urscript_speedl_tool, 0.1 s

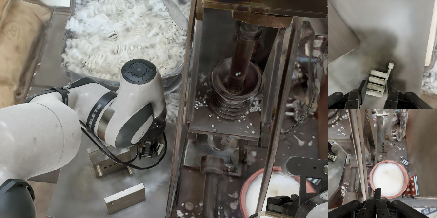R 236 813 254, 5 88 48, 99 1 -13, 1. L -24 1109 496, 7 100 -1, 18 0 98, 38. Camera 1213, 0 88 48, 100 0 0

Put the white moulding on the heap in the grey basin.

speedl(in_tool([0.000, 0.000, 0.000, 0.00, 0.00, 0.00]), a=5) # right
rq_move(255) # right
speedl(in_tool([-0.002, -0.007, -0.012, 0.03, -0.02, 0.03]), a=5) # left
rq_move(255) # left
